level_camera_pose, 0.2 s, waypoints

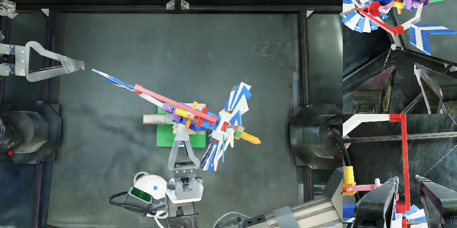R 12 389 6, -12 -1 99, 3 -100 0, 22. L -165 333 112, 81 58 0, -55 77 31, 25. Camera 694, -2 100 9, 100 2 0
R503597251488499599503400500022 L459583278581558500445577531025

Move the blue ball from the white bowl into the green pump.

R503597251488500599503400500022 L459583278581559500445577531025
